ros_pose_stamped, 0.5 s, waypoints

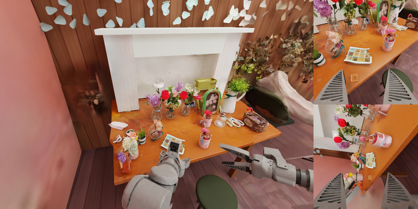R 434 -299 142, 58 75 -31, -8 -33 -94, 119. L 440 -72 124, 71 -26 -66, -34 -94 0, 119. Base. Camera 50 24 681, 84 0 -54, 0 -100 0
right_pose: {position: {x: 0.4339, y: -0.2992, z: 0.1424}, orientation: {x: -0.782, y: 0.207, z: -0.230, w: 0.541}}
right_gripper: {position: 0.1189}
left_pose: {position: {x: 0.4399, y: -0.0716, z: 0.1243}, orientation: {x: 0.897, y: -0.157, z: 0.408, w: 0.071}}
left_gripper: {position: 0.1189}
base: {forward: 0.0000, left: 0.0000, turn_left: 0.000}

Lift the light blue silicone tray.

right_pose: {position: {x: 0.4343, y: -0.2989, z: 0.1429}, orientation: {x: -0.782, y: 0.208, z: -0.231, w: 0.541}}
left_pose: {position: {x: 0.4397, y: -0.0719, z: 0.1243}, orientation: {x: 0.896, y: -0.157, z: 0.408, w: 0.075}}
left_gripper: {position: 0.1187}
base: {forward: 0.0229, left: 0.0091, turn_left: -0.014}
